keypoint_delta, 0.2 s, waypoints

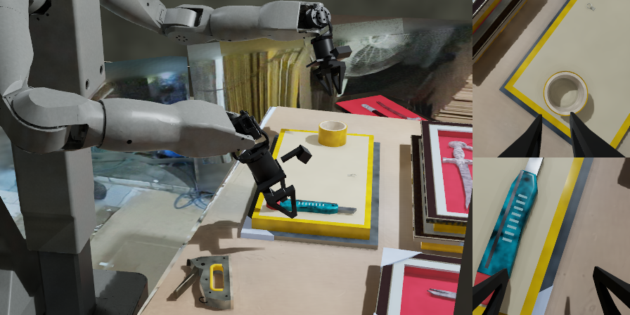R 115 805 1468, 50 87 1, 15 -7 -99, 89. L 275 708 1954, 23 85 -47, -91 1 -42, 29. Base. Camera 892, 0 42 91, 100 0 0

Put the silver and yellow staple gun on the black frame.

R492489476483505510509499506 L501500500494500497502501501 B500500500
